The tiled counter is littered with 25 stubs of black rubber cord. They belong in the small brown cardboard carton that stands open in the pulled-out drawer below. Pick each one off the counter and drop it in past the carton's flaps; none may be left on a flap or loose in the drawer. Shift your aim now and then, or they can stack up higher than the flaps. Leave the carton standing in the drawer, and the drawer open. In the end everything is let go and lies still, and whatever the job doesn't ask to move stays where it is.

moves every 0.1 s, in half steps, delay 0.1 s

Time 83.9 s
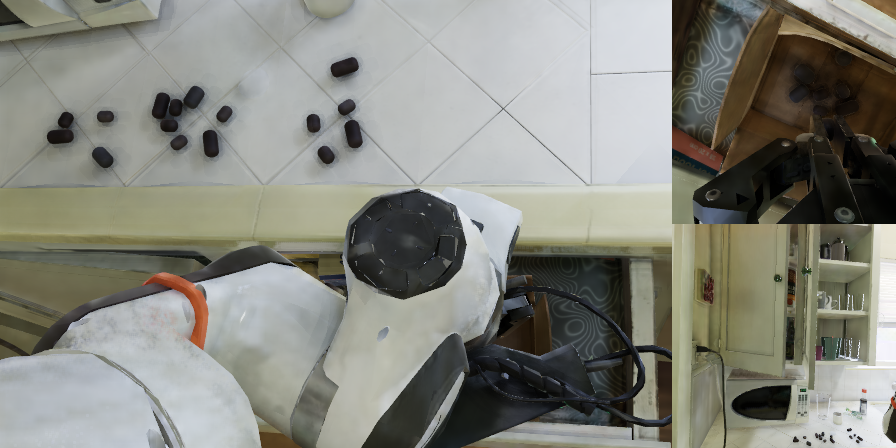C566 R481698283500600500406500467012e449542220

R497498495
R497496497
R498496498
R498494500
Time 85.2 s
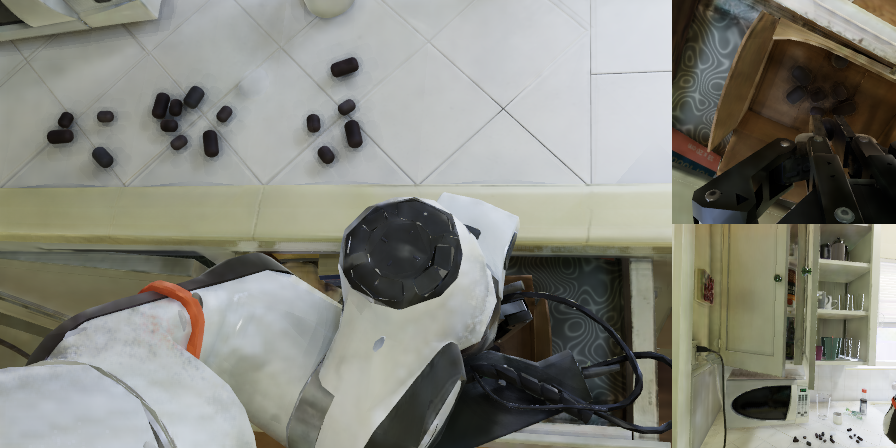C566 R480698282500600500406500467018e449542219

R500464500498500500511
R499418504498508500500
R495376505498518500500
R483342526498546500500
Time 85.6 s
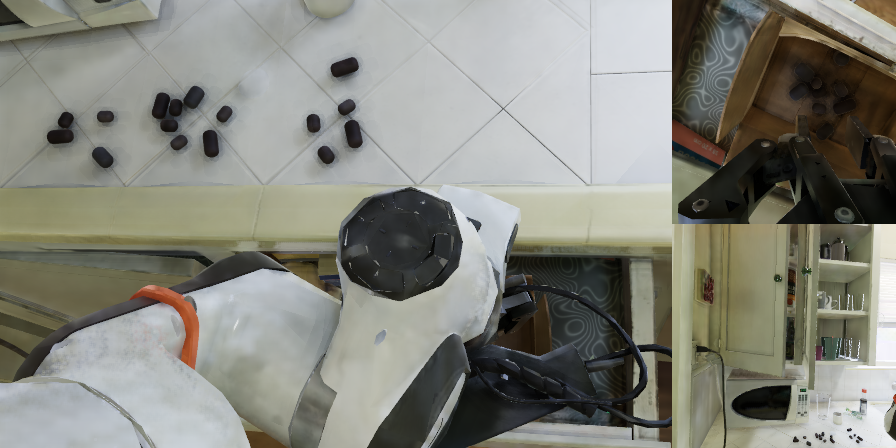C566 R481693283500600500406500467033e449540215

R473322545500568502500
R461340583500592500500
R454368613498606500500
R448420641494616499500
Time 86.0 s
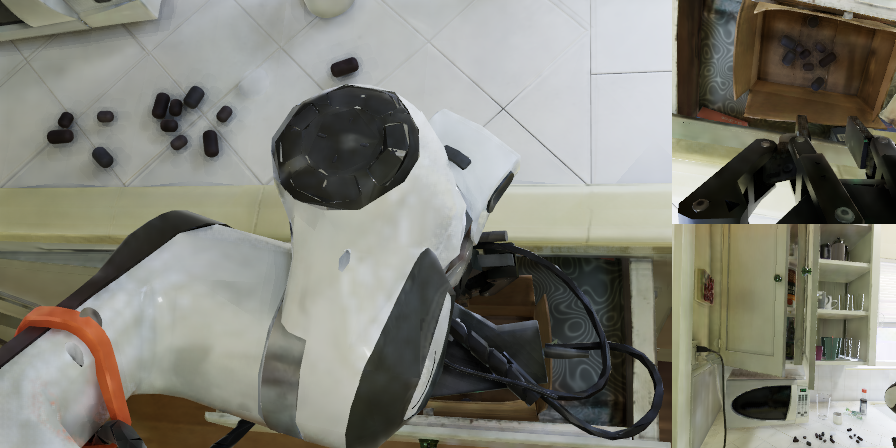C566 R477669291498600502400498499033e450534200

R445466662491624498500
R444500679489624496500
R447522689487624497500
R450532694487616497500
